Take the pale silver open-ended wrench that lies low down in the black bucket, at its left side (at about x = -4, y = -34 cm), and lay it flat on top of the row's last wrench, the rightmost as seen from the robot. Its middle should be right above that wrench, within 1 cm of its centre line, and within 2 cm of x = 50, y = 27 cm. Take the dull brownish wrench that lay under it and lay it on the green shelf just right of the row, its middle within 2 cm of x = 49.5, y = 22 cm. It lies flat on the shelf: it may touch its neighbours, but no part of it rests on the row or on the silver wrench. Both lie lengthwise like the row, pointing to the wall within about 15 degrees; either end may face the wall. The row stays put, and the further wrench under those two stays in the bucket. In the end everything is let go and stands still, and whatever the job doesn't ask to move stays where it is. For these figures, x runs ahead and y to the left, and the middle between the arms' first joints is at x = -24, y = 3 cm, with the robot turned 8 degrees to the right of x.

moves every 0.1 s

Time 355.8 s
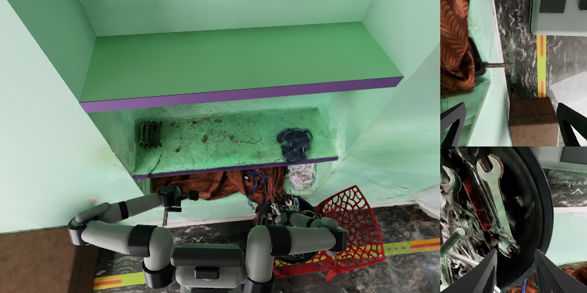C557 R575834329500600502401500486033e594708295 L450783350499600501500501400089e395696298

R521542481498480500494
R517542484499488500500
R511538488499494500500
R508532490
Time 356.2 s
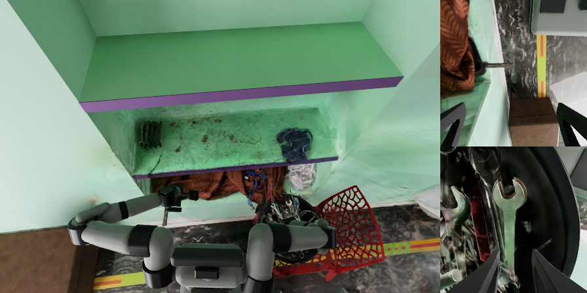C557 R580849324500600500405500470030e591719298 L450783350499600501500501400089e395696298

R505522495
R505514495
R504507496
R505503497
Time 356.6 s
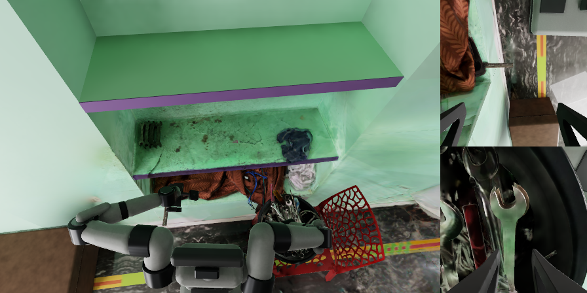C557 R580853324499600500405499470030e590723299 L450783350499600501500501400089e395696298

R504501498
R505501497
R505501497
R505501497
R505501497
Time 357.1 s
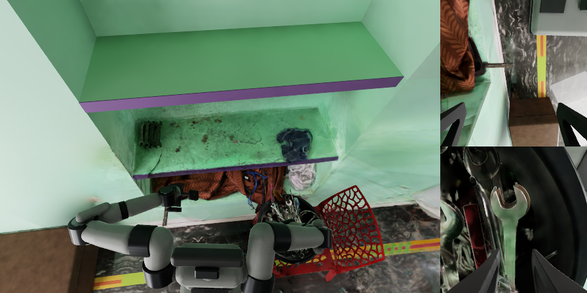C557 R581854324499600500405499470030e590724299 L450783350499600501500501400089e395696298

R502501498
hold
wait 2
R502507503
R503513506
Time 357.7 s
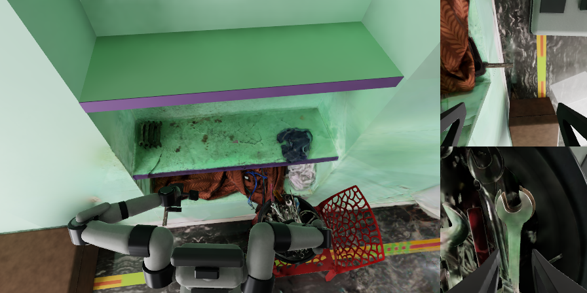C557 R583855324500600500404500470030e589725299 L450783350499600501500501400089e395696298

R500516507
R494517505
R495514502
R497510500
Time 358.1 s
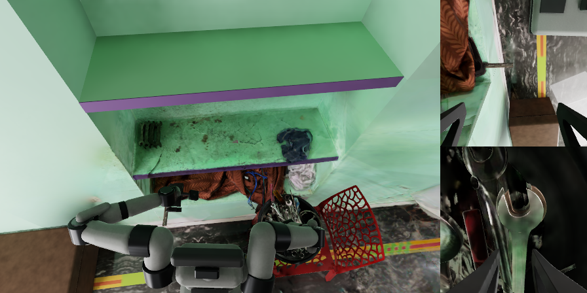C557 R583860326500600500404500470030e587730301 L450783350499600501500501400089e395696298

R498506501
R498503502
R497501502500500501469
R498501501500500501469
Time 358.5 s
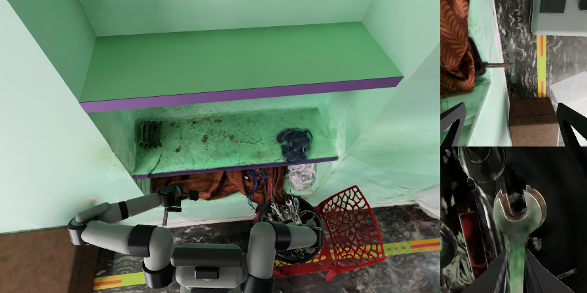C557 R582862325500600500404499470015e586732301 L450783350499600501500501400089e395696298

R499501501500500500483
R499500501501500500487
R499500501501500500487
R499501501500500500487
R499501500
R498500500
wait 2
R500499500
R500497500498499499490
R500493496496495498490
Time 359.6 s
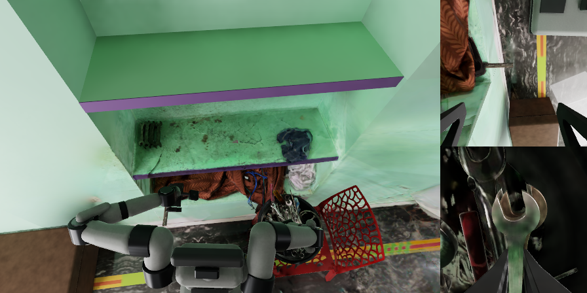C557 R582862325500600499405500470014e586731301 L450783350499600501500501400089e395695298

R500489492493492498490
R500484489493489498490 Le504491502
R503480489494489497490 Le505489502
R500470492499491500490 L504498505500502499500
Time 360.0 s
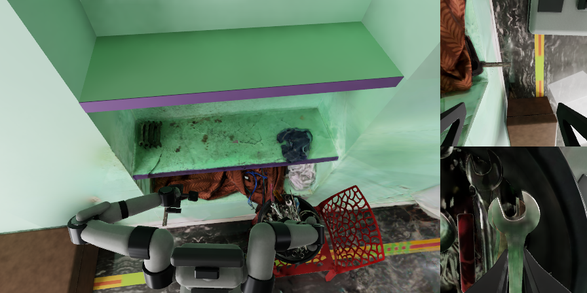C557 R580858321503600491409499458014e586728302 L449784349499600500501500400089e395694298

R506460495502494501490 L510497506500503497500
R499452504505495502490 L519500504497506493492
R492449514508495503490 L525500507496509491492
R476451524508494504490 L533499510495512488487e507500514
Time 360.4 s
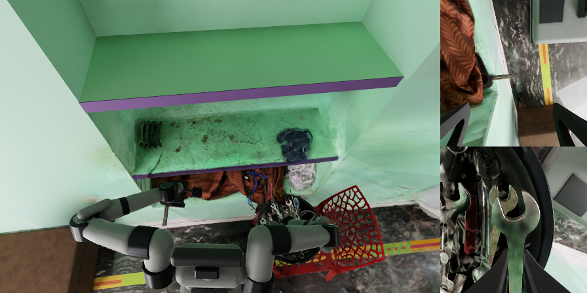C557 R577839321499600497414498449014e591711298 L458782354509600499489500401079e396695301

R467455527507493503490e499465500 L538500509493514487492e509504517
R458458529506492503490e495472506 L539497512494514487487
R452459531505492504490 L541496513495514486492
R450460534506492504490 L541499509493514485487
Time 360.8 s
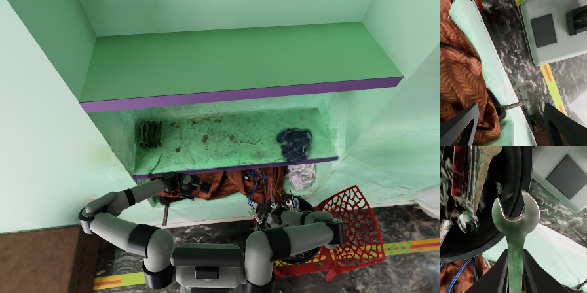C557 R560824331495600504420498439014e590701299 L473780360525596489469497405063e400699308

R451461532505492504490 L541501508492514486492
R450461530505492505490 L542499510493513486487
R450460530505492505490 L544498509494514485492
R449460530505491504490 L541499507494513486489
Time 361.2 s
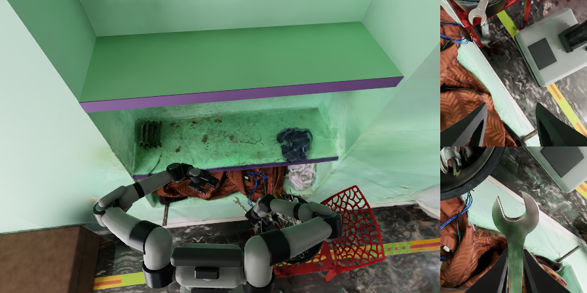C557 R541809343488599510428498431014e587696304 L488779365539589476451498413046e405708316

R449460529505491504490 L538499507494512487494
R452463527505492504490 L532499505494510490492
R456466524505492504490 L527498504495509491500
R465472519503494503490 L520498501496506494500
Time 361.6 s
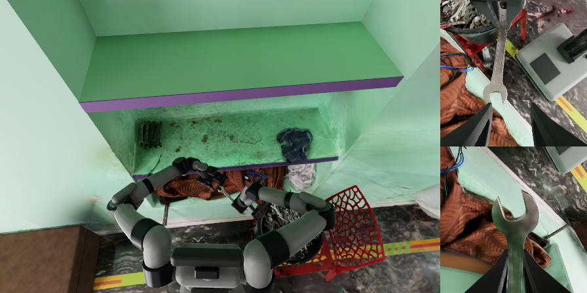C557 R523796354482597515436500423014e583693310 L498778368545582466440500420037e412716322

R470476515502495502490 L514499500497503496500
R481484509501497501490 L508499498498502497500
R489489506501498501490 L505499498
R497494502 L503499498
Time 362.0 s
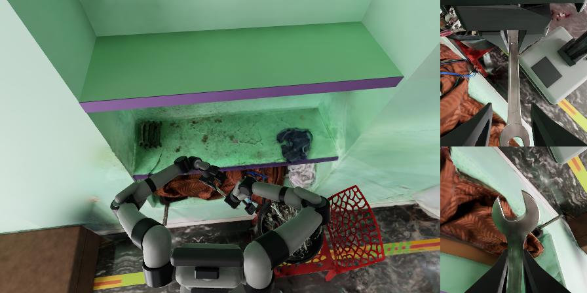C557 R515791357479596516439500421014e580692313 L500778368546581464438500422037e413718323

R500496501 L503499498
R501497501 L503499498
R501497502 L502499499
R501497501 L502500498
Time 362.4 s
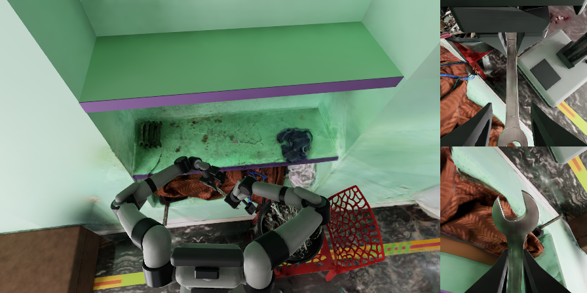C557 R515790357479596516439500421014e580692313 L500779368547580462438500422037e414718323

R501498501
hold
hold
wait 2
L501507499
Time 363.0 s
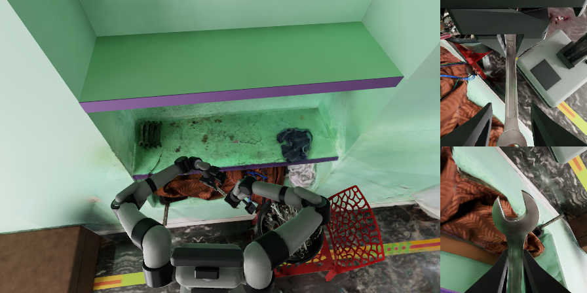C557 R515790357479596516439500421014e580692313 L501779368547580462438500422037e414718323

L503514498501499500500
L504518497
L504519497501499501500
L502516497
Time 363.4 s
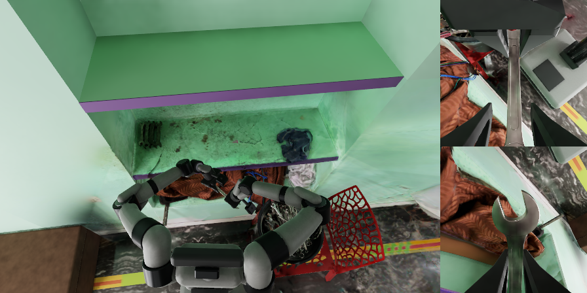C557 R515790357479596516439500421014e580692313 L503783367548580464439501421037e415720323

L501511498
L499506500500499501462
L499504501500499501462
L499503500500499501477
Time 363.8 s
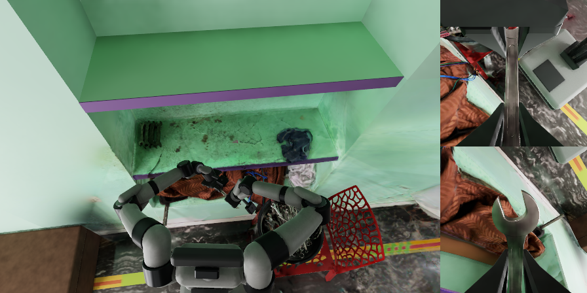C557 R515790358479597516439500421014e580692313 L503785367548580464439501421014e415721323

L499502501500500501487
L499502501500500501487
L498502501500499501487
L498502501
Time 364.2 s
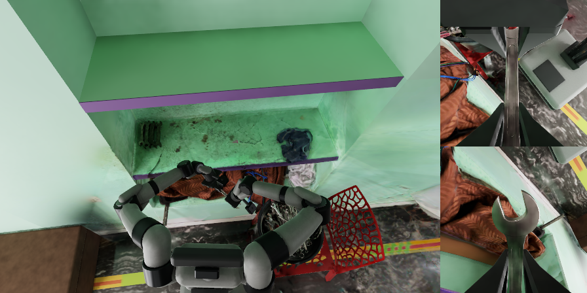C557 R516790358479597516439500421014e580692313 L503785367548580464439501421014e415721323

L498502500
L499502500
L499502500
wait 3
R499500500500500500517
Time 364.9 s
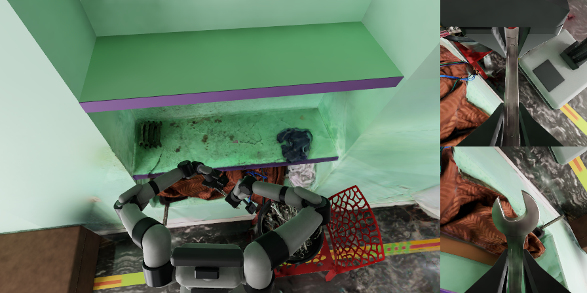C557 R516790357480597516439500421014e580692313 L503785366548580464439501421014e415721323

R499500500500500500517
R500500500500500500515
L502496499
L501496499
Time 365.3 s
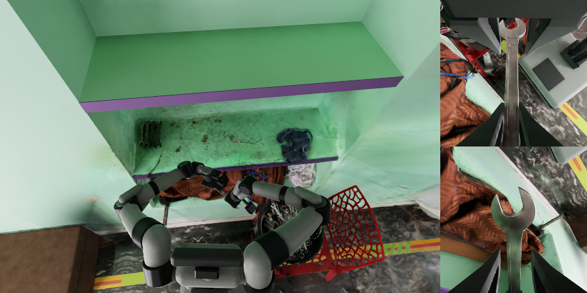C557 R515790357479597516439500421029e580692313 L503786367547581465440500420014e415721323

L501497499
L501498499
R502495499 L500499500
R504489497 L499500500
R520492487499503499500 L486490507500493498490
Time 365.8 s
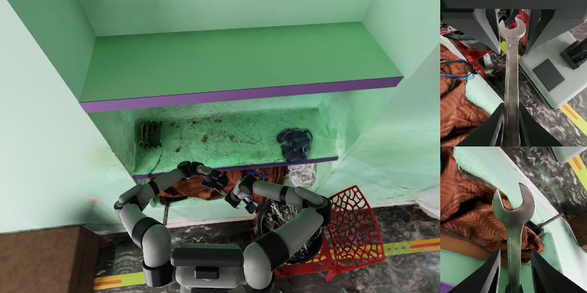C557 R515788357479596516439500421029e580691312 L503786367548580464440501420014e415721323

R538499477498507497500 L473479514499484497490
R554511469496511496500 L457467523499474497490
R557516469497512496500 L451459526499470498490
R557526473497513496500 L448458528500469498490
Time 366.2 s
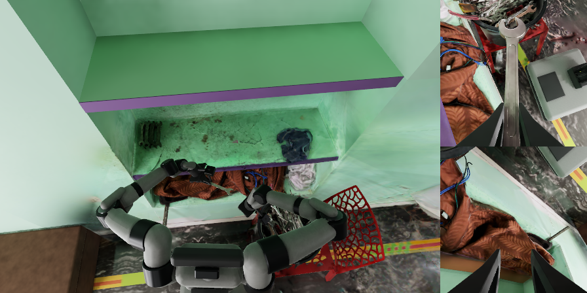C557 R535791345485598514429499430029e588687300 L488774374563576481471499404014e403712314

R554534476496514496500 L447461529501468497490
R551544478495514496500 L450472532501467497490
R550550481495514496500 L453481534501467498490
R550552481495515496500 L457490537502467498490
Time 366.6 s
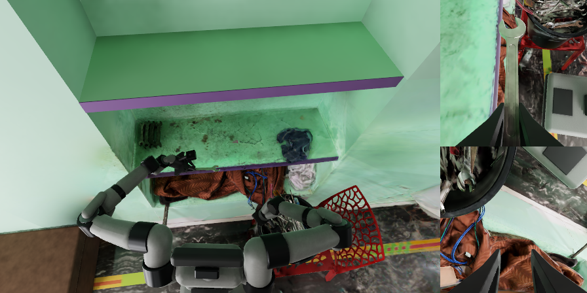C557 R551805338490599510418498443029e591690295 L470764386568573509512500401014e396703306

R548553479494515496500 L460494538503467497490
R547553478494514496500 L460498539503467498490
R546552478494514496500 L458502539502466498490
R536551483495512498500 L457500540502466498490
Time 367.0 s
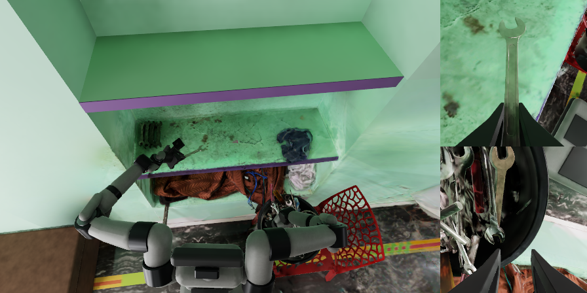C557 R574828330499600504407501463029e592703297 L454761404556569546561503421014e395703305

R529552485496510499500 L459499540503467497490
R518550487497506500500 L463499540503468497490
R509548489498503501500 L464499540503468497490
R502539494 L466499537503470497490
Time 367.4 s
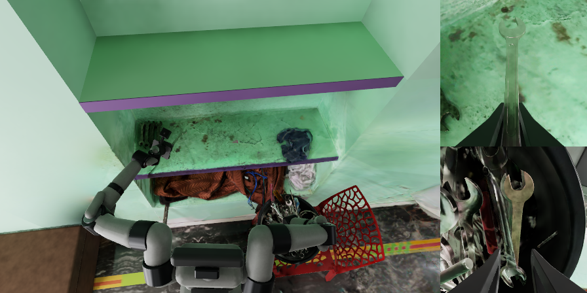C557 R582847326500600501404500471029e590716300 L437760421531564570590504457014e398709309

R500532496 L470499533502472497490
R499521497 L477500527501477497490
R499514499 L482500522502482498490
R499507499 L490499515501489498490
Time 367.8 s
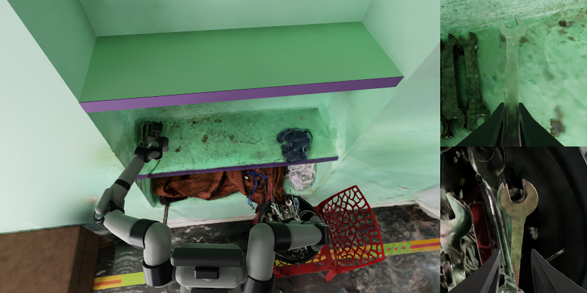C557 R582854326499600500404500471029e588723301 L427762431510563577599501486014e402715314

R499503501 L494498510501493499490
L497496506501496499490
L499496503
L499496502
